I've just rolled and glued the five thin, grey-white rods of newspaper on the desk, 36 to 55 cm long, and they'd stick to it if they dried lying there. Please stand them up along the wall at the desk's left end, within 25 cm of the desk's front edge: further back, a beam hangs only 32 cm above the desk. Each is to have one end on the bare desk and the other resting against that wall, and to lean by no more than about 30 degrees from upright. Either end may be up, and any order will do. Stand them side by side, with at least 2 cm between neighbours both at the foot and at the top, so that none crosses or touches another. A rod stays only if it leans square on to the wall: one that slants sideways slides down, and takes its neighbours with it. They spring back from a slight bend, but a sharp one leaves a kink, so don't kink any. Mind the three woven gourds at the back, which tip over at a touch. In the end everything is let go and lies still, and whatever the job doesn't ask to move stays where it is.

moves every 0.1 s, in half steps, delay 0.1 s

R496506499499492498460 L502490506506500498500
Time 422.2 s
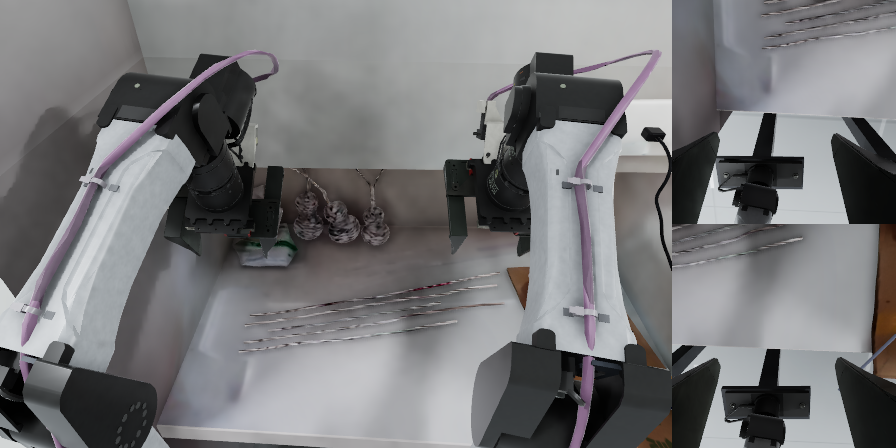C541 R552603360500588547600501499087 L464603358500590544600501498087

R491512497497486497460 L501478510511500496500
R482524495496474493460 L504456518523500495500
R474530498495466491476 L507434527535500491500
R470534497496458489485 L507408527546500487500
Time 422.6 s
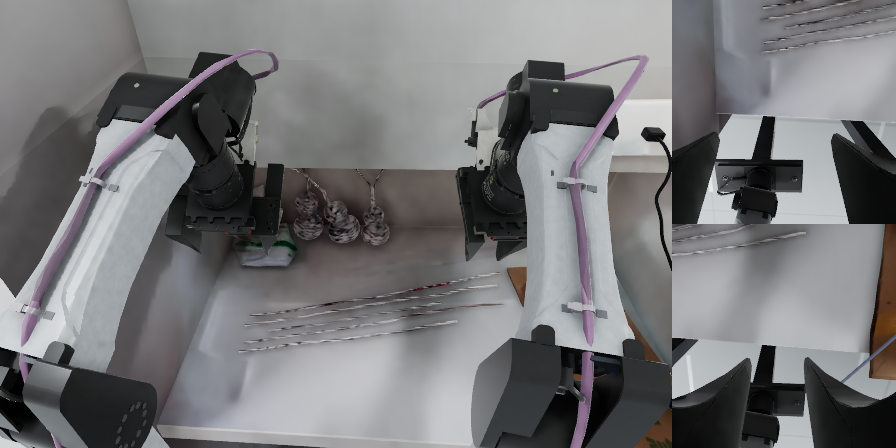C541 R551606359498590545600500504039 L464603359500589546600501498087

R470532497498456488500 L505392522550500486500
R475520495501466491500 L501408510542500488500
R474522498501466491500 L499406504542500488500
R471530501501462489500 L499402504542498488500
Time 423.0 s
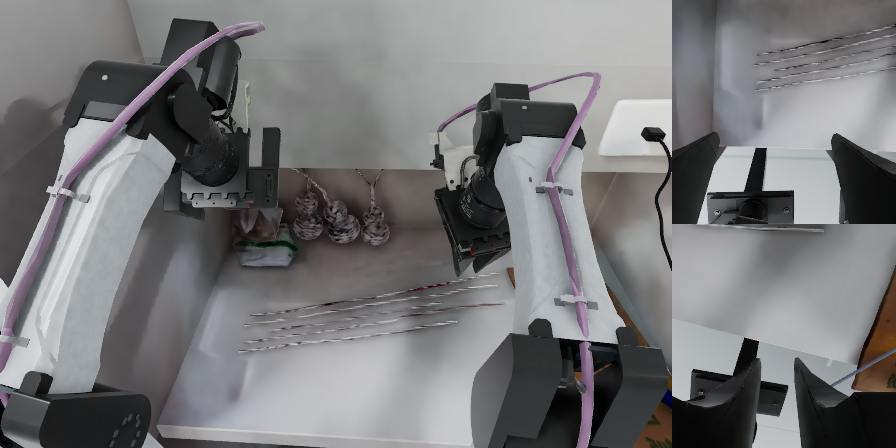C541 R546614360494592538596496526025 L466591364505576564600495497087

R473526500499466492500 L499408503539498490500
R473532502499466490500 L497400497541500489500
R471540507499464490500 L498394492544500488500
R472538505497466490500 L498400492541500489500
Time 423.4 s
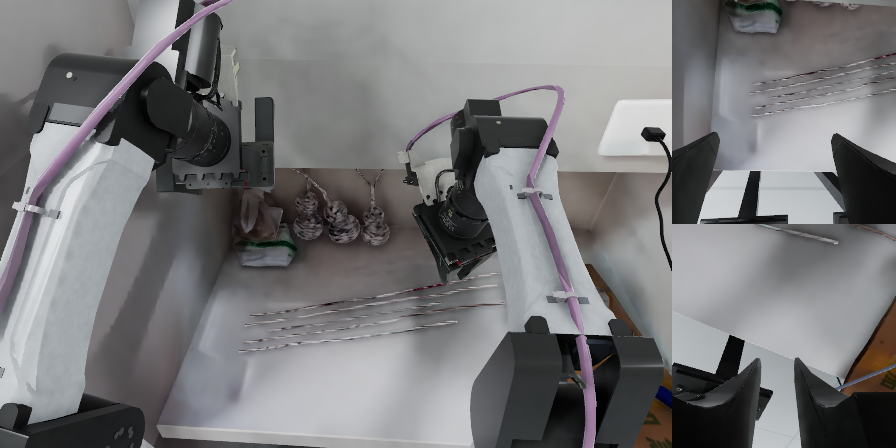C541 R541620361490593535590493544025 L466580366508564576600491496087

R472540505497466490500 L494398483541498489500
R470548512497464490500 L494392481542498488500
R471550509495466491500 L494398481541500489500
R472554511493466490500 L491394473541500489500
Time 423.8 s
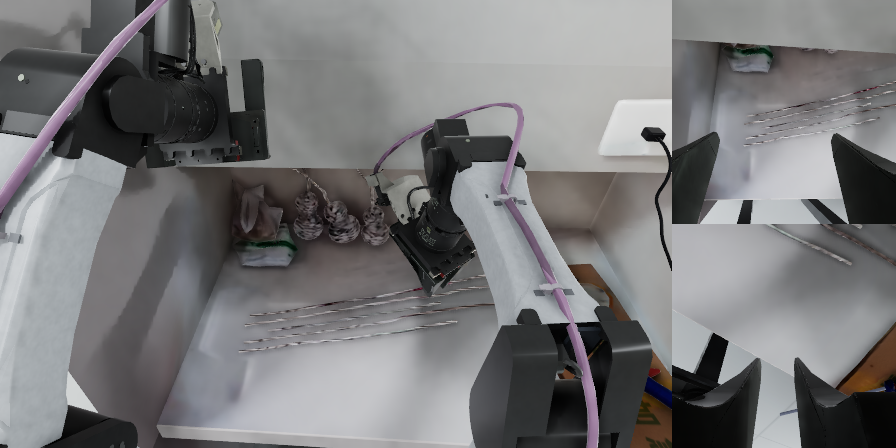C541 R536626362489594532581490558025 L466570366511551586599488494087

R471560514493466490500 L490392468541500489500
R471558514493468490500 L490396468541500489500
R471560514493466490500 L488394462541498489500
R471560516493466490500 L486394456541498489500
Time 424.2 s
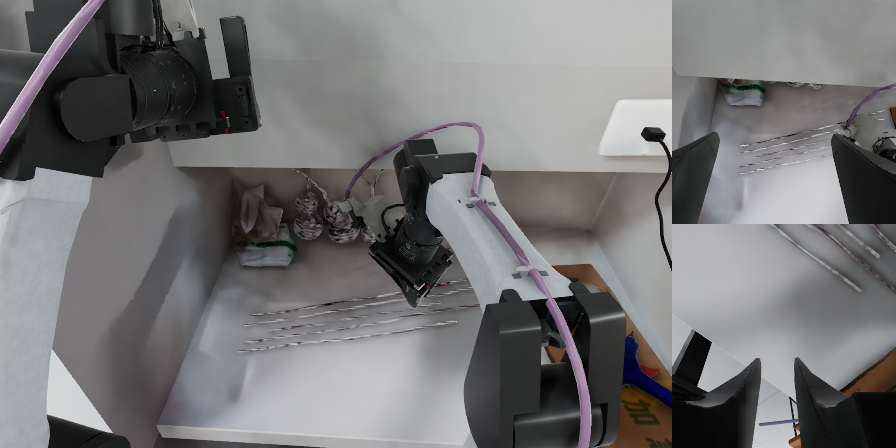C541 R530636364488596525568489573025 L466555364513531594598484492087

R471560514493466490500 L486396456541498489500
R469568514492462488500 L486396450541500489500
R466572517491458486500 L484396444541500489500
R475558512492466488500 L487418452531500492500
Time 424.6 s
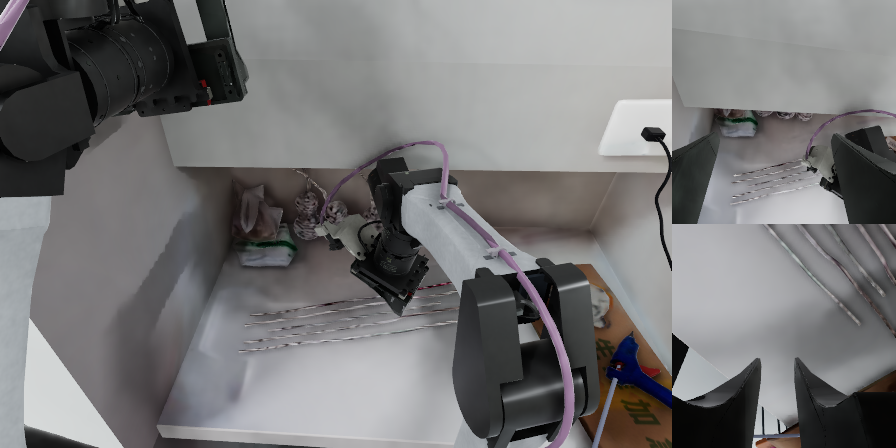C541 R525645367488597520552489585025 L465542360514513598598481488087

R475560512490464489500 L486430456527498493500
R472564517492460488500 L487436460525498494500
R477554514493468492500 L490450468521498493500
R478558511491464490500 L489462472515498495500
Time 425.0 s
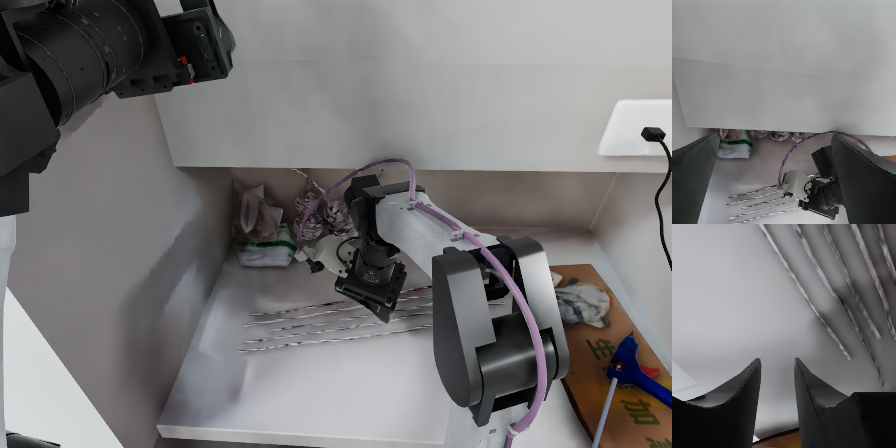C541 R520653370490598514537490592025 L464534356514503599597480486087

R476558516493460490500 L490472476511498496500
R479548513493466492500 L492476482510498497500
R482546514493466492500 L493478483510500497500
R483538518495468491500 L493478483508498498500
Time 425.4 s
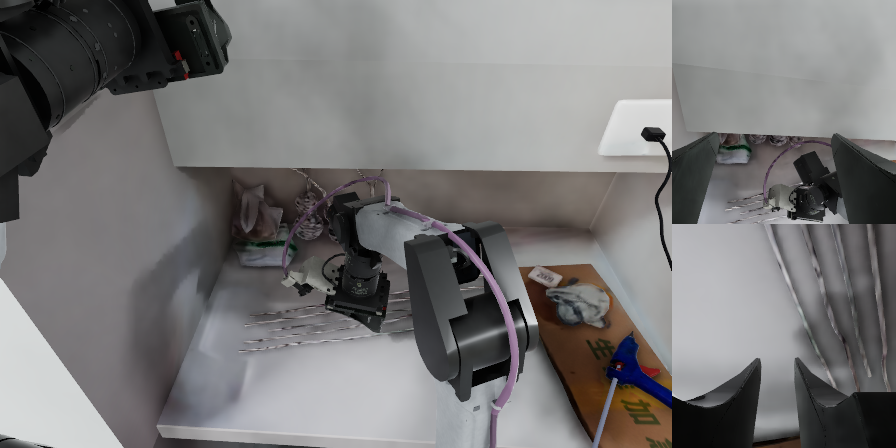C541 R517663371493600507518495598025 L463532354514499599597479486087

R481536521496468493500 L495480485508500498500
R480530523498470494500 L496486489
R480518530501472496500 L499496496
R480514530503476497500
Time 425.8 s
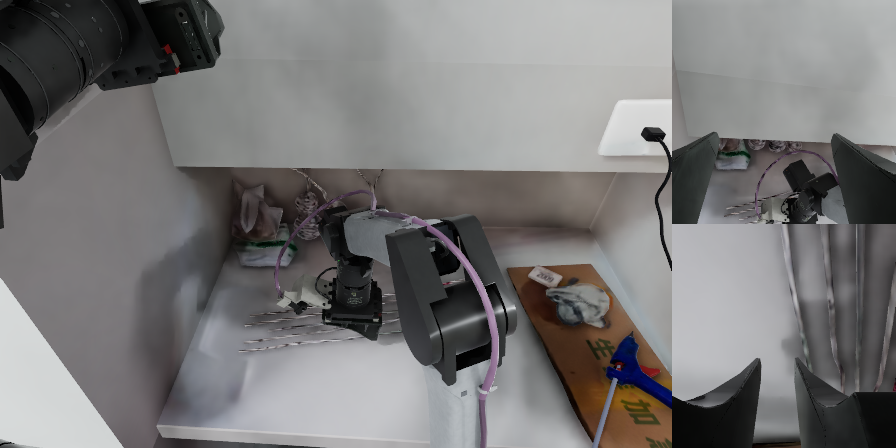C541 R515670371497600500502500600025 L462529352514495599597479485087

R483512526501478497500
R488508521501484497500
R487508523501486497500
R486508521501484497500
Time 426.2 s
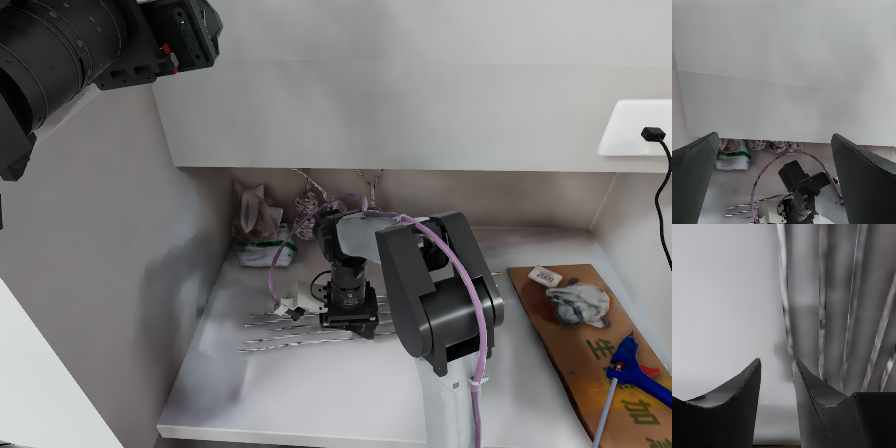C541 R514673373499600499492501600025 L462529352514495599597479486087

R485512519501484497500
R487508517502486499500
R490502516502490499500
R490498516504494501500
